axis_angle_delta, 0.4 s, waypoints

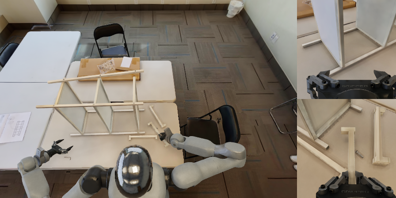R 389 -155 84, 48 33 -82, 57 -82 1, 16. L 298 576 150, 69 -42 -59, -51 -86 2, 102. Camera -97 -46 1387, 55 -1 -84, -1 -100 1

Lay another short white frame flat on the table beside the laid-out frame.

right position: -4.4 5.2 0.6; rotation: 0.01 0.00 1.00 24.4; gripper: 0.0
